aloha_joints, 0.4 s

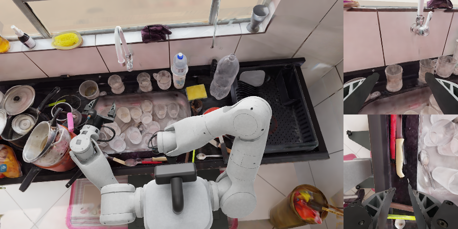R joints -132 81 145 -131 125 45 -3, 203 8 92, 0 1 -100, 100 -1 0, 28. L joints 94 -82 -124 -128 4 49 -53, 463 296 195, 93 -27 -26, -28 -96 -1, 82. Camera -7 5 1182, 35 -1 -94, -8 -100 -1
[1.632, -1.431, -2.161, -2.225, 0.072, 0.847, -0.931, 1.00, -2.303, 1.420, 2.527, -2.283, 2.182, 0.783, -0.061, 0.34]

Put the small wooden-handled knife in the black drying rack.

[1.632, -1.431, -2.161, -2.225, 0.072, 0.847, -0.931, 1.00, -2.311, 1.578, 2.517, -2.214, 2.257, 0.715, -0.076, 0.34]
